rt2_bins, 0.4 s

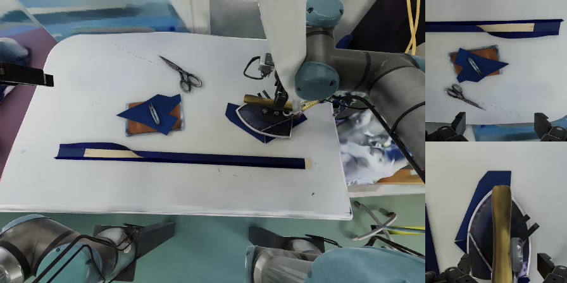R 528 -213 157, 0 0 -100, 98 -17 0, 87. L 381 357 418, 47 -2 -88, 2 100 -2, 88. Camera 158 -28 746, 32 3 -95, 6 -100 -2

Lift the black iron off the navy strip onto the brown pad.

0 127 119 112 128 127 128 64 128 128 128 128 128 128 0
